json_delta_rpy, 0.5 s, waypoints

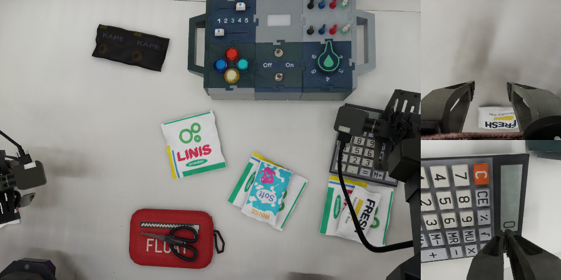R 407 -446 72, 23 -8 -97, 95 -20 24, 0. L 260 326 89, 4 0 -100, -96 -28 -4, 47. Camera 297 -187 860, 9 13 -99, 4 -99 -13

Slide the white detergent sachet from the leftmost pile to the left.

{"right": {"position": {"x": -2.6, "y": 5.2, "z": -7.4}, "rotation": {"roll": 0.3, "pitch": 0.7, "yaw": 0.3}}, "left": {"position": {"x": 54.8, "y": -198.2, "z": -1.3}, "rotation": {"roll": -1.1, "pitch": 1.1, "yaw": -0.1}, "grip": 0.68}}
